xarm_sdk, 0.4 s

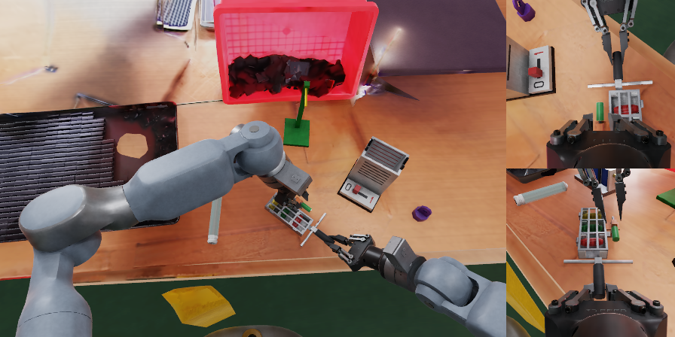R 360 -217 12, 48 53 -70, 74 -67 1, 17. L 450 -152 59, -6 -41 -91, -72 65 -24, 23. Camera 155 0 901, 43 -3 -90, -5 -100 1
right.set_servo_cartesian([359.8, -216.6, 12.5, 179.5, -45.3, 48.4])
right.set_gripper_position(139)
left.set_servo_cartesian([449.7, -151.8, 59.4, -165.0, -19.4, -137.1])
left.set_gripper_position(189)

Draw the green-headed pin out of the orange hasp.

right.set_servo_cartesian([359.8, -216.5, 12.5, 179.5, -45.2, 48.4])
right.set_gripper_position(0)
left.set_servo_cartesian([447.8, -158.8, 44.9, -165.0, -19.2, -137.3])
left.set_gripper_position(182)
